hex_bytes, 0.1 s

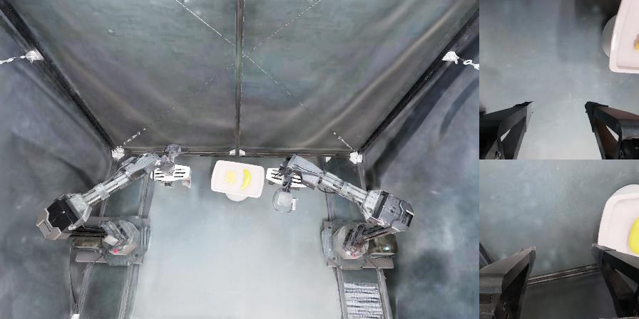R 186 1040 405, -3 100 2, -98 -3 22, 62. L -218 1050 406, 22 98 -3, 97 -22 -6, 62. Camera 1250, 1 89 45, 100 -2 0

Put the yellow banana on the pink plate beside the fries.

7FD8087FD80080180E00F80080080080080080000C
